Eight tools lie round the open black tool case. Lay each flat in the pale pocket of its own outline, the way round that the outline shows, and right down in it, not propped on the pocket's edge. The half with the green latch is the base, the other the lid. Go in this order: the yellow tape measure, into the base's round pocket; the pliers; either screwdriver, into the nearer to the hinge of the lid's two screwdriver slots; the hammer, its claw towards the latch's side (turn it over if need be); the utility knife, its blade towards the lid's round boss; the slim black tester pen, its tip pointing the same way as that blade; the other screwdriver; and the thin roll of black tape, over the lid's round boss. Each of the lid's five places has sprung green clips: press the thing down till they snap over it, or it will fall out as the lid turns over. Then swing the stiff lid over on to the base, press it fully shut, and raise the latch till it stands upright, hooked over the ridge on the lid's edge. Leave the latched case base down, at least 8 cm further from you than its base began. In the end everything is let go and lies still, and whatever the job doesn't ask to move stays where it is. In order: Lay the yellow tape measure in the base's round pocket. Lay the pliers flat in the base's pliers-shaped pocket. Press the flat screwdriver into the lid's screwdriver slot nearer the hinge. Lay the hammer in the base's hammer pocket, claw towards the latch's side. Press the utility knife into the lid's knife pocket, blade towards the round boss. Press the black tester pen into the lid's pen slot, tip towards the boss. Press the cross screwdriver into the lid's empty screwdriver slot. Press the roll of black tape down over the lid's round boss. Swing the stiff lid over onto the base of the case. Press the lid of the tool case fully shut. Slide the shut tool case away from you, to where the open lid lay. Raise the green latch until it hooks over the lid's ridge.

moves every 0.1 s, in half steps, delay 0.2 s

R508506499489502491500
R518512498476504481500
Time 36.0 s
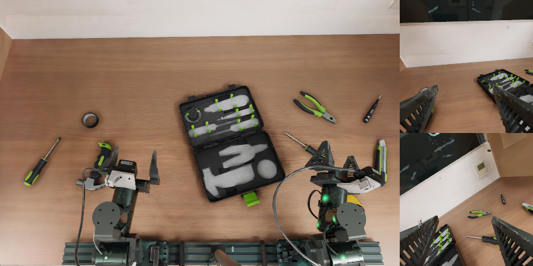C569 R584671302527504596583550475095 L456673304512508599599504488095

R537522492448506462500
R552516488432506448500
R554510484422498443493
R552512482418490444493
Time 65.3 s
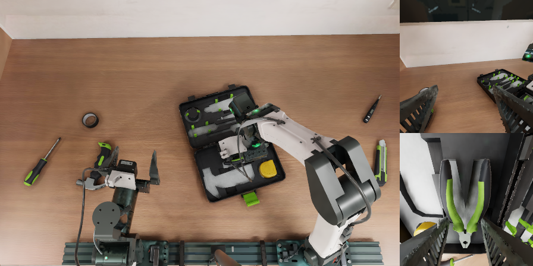C569 R534717315500600499472501596056 L456673304512508599599504488094

R501512492
R501508492
R501506494
R501506494
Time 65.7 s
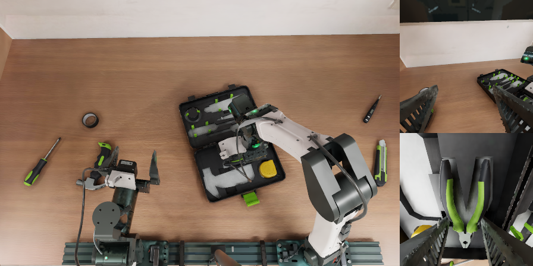C569 R534719315501600498472503596056 L456673304512508599599504488094

R503504494
R503504494
R503502494
R503502494
R503502494
R503502494
R503502494
R503502494
R502502496
R502502496
R502502496
R500502496
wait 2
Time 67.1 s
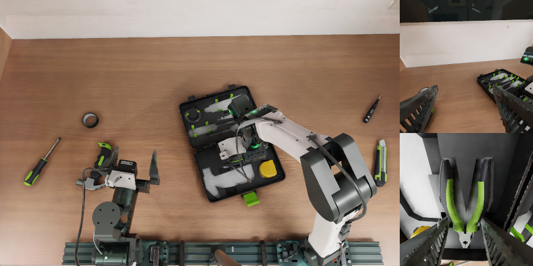C569 R534719315501600498472503596056 L456673304512508599599504488094

hold
R500500500
R500500500500500500514
R500500500500500500509
R500500500500500500507
hold
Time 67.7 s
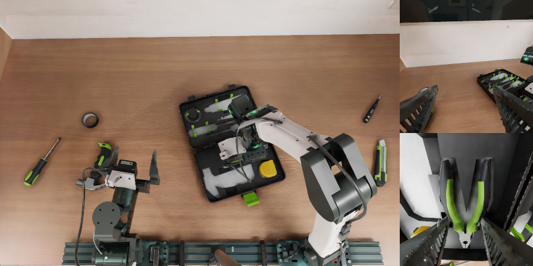C569 R534719315501600498472502596061 L456673304512508599599504488094

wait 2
R500490500
R500480500502500502500
R500454502507500505500
R500428502509500505500
R508404503511504507500
R515394512513510508500
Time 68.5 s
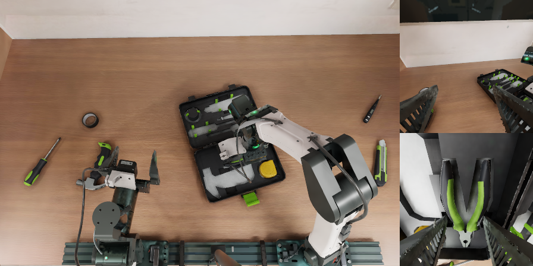C569 R535718314501600498472503596064 L456673304512508599599504488094

R553406516515530508500
R588422520519550508500
R634440522521572506495
R660454510518582504495
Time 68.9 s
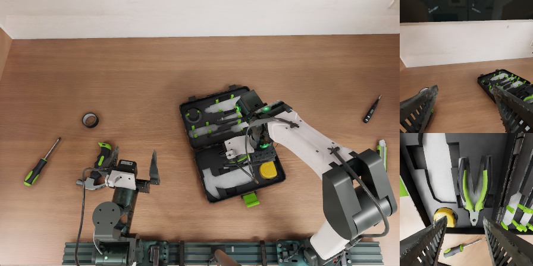C569 R540707312501600498479502598064 L456673304512508599599504488094

R666462507516586502495
R662464507518584502500
R654468506518580500500
R652470505516576498500
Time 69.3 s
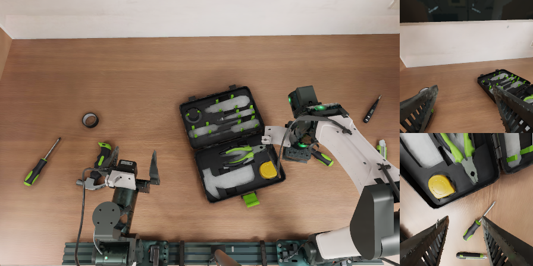C569 R567702312500600502524498597058 L456673304512508599599504488094

R620488508514560498500
R589506510514544498500
R551516514512524497500
R525520509508512497500
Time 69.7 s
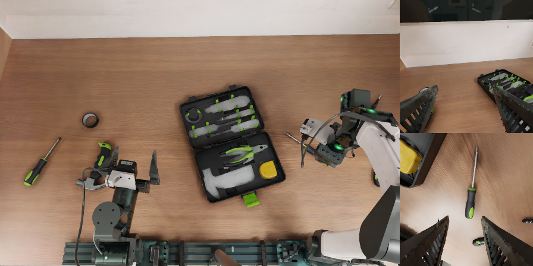C569 R589702310501600505560495580057 L456673304512508599599504488094

R513510512506506499500
R511500511506504499500
R510492515508504497500
R510492515508504497500
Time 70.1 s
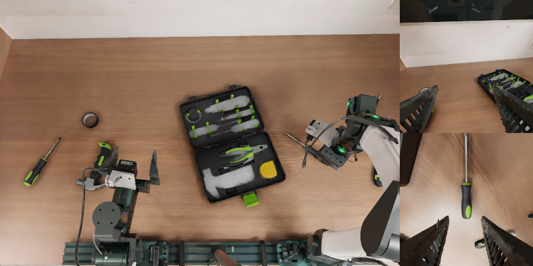C569 R592706310502600506565494576057 L456673304512508599599504488094

R511490513506502497500
R510488515508502497500
R511490513506502497500
R509490511506502499500
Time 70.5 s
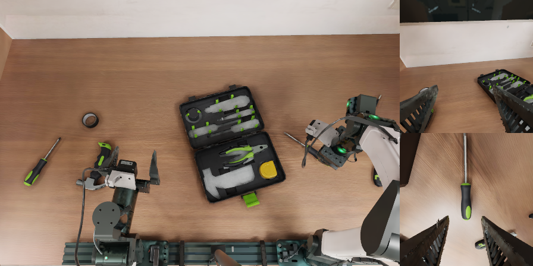C569 R593706310502600507565494575057 L456673304512508599599504488094

R507490509
R505490509
R503490508
R501490508
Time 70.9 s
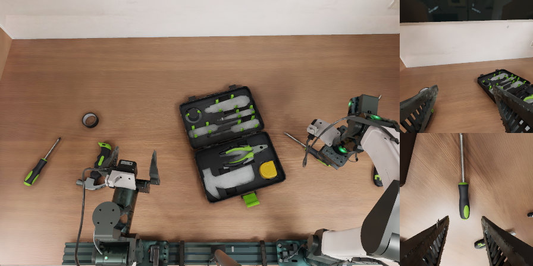C569 R594706310502600508566493575057 L456673304512508599599504488094

R501490508
R501492506
R500494504
R500496502
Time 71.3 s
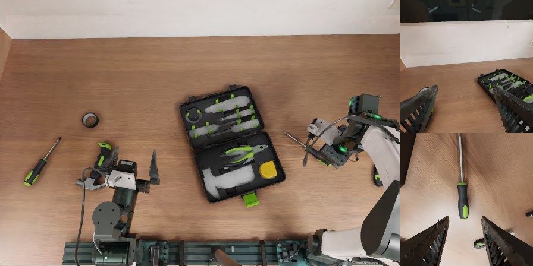C569 R594705311502600508566492575057 L456673304512508599599504488094

hold
hold
hold
hold
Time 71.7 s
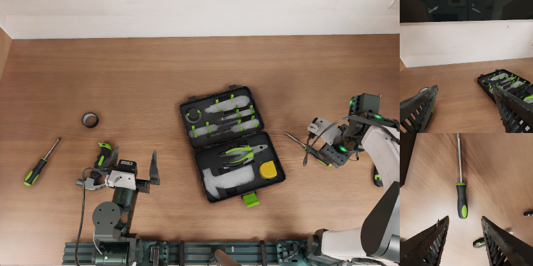C569 R594705311503600509566491574057 L456673304512508599599504488094

R498518500496496500494
R496534498490492501494
R495558491483490504495
R493582487475490505500
R492580485475492505500
R492570483477494505500
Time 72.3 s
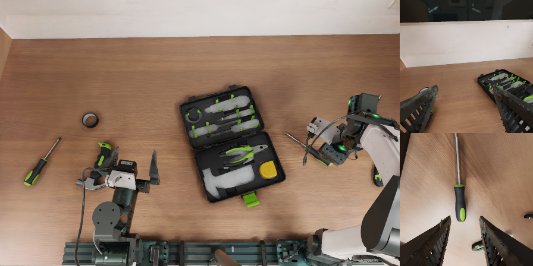C569 R594708313502600508565492576050 L456673304512508599599504488094

R494546485486494502500
R493530487490496503500
R493522487492496501500
R494522485490496501500
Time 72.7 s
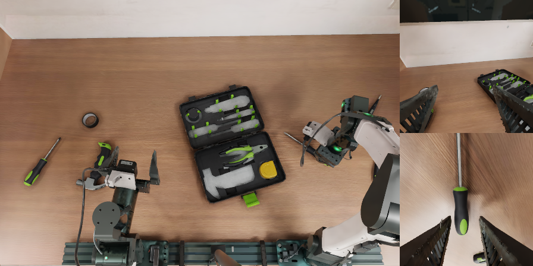C569 R594716312501600501564499577050 L456673304512508599599504488094

R494522483490496501500
R494520483490496501500
R496518485492496501500
R495512487494498501500
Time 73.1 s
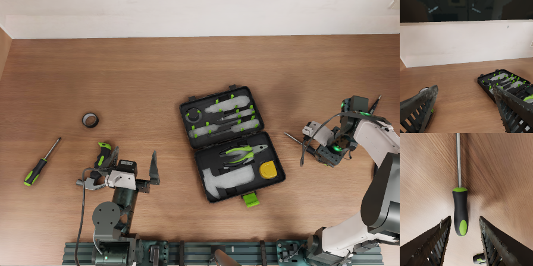C569 R594717312500600501564499577050 L456673304512508599599504488094

R495508489
R497506492
R497506492
R499504494
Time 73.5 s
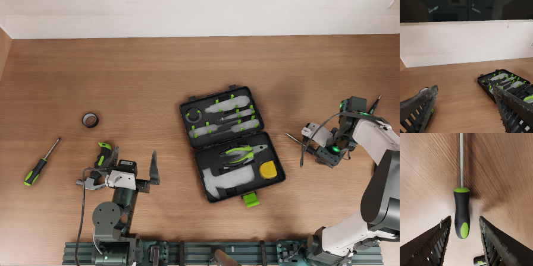C569 R594718312500600499563501577050 L456673304512508599599504488094

R500502496
hold
hold
R500500498500500500460
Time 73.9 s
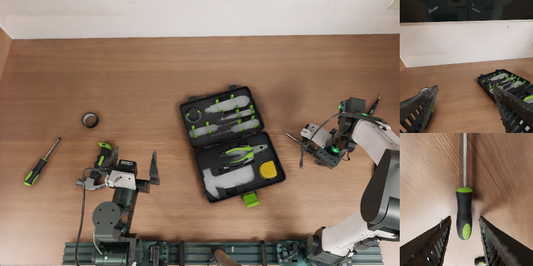C569 R594718311500600498563502578050 L456673304512508599599504488094

R500500498500500500460
R500500500500500500472
R500500500500500500474
R502500500500500500474
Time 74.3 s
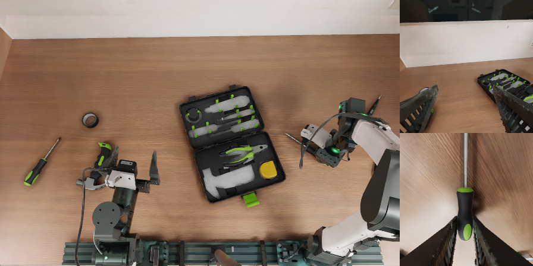C569 R593718311500600498563502578027 L456673304512508599599504488094

R500500500500500500474
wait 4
R502488500 L492504503491496505500
R502476500 L481510504483492508500
R495446507502496498490 L459518507460486518494
R490416519504492498490 L438514511445480526494
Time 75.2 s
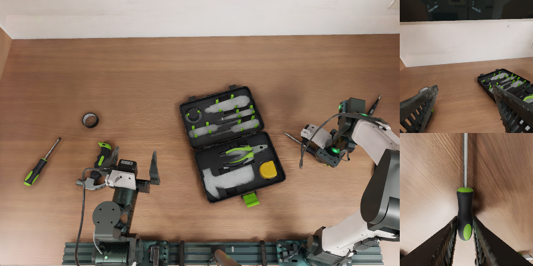C569 R593718310499600497563503578027 L456675304511511599599504488094

R465410556514476498490 L424514513434482533492
R440416584523462497490 L418518515430486534495
R403440593518444498490 L412524514426492530493
R380454595514432500490 L410528512424496528495
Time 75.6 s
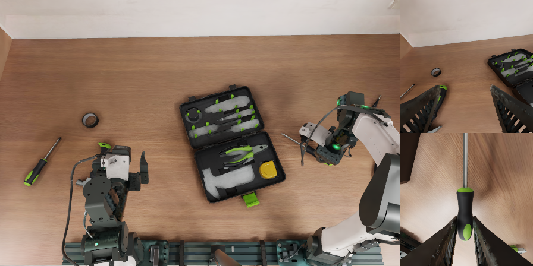C569 R591712309499600491559508580027 L447681305500542591599510495086

R376470598512428501490 L401538507421500521492
R379478591508428501490 L393544504418504515494
R377478593508426501490 L396550498423508507493
R370474596510422503490 L402554495429512502500
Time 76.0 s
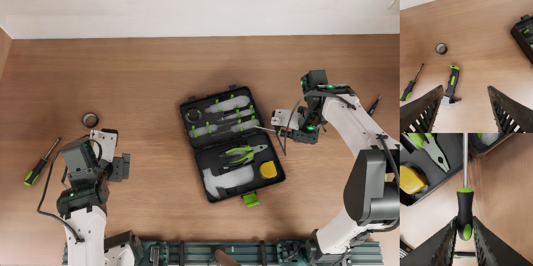C569 R569705325501600498523502597027 L432690305490584553599516493076

R380484583510432503490 L424554493450514500500
R394492566508442503490 L442554497464512500500
R415510537506462503490 L466540496480510502500
R430522516506478503490 L478528499492506503500
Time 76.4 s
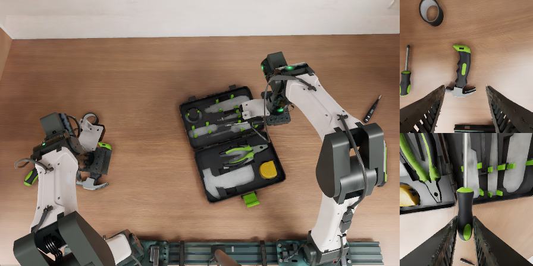C569 R551704337500600500488500599027 L419701304494598519599508486071

R453518507504490502490 L486510500498504504500
R467514504 L488506501
R483508504 L490506497
R491502505 L490506497
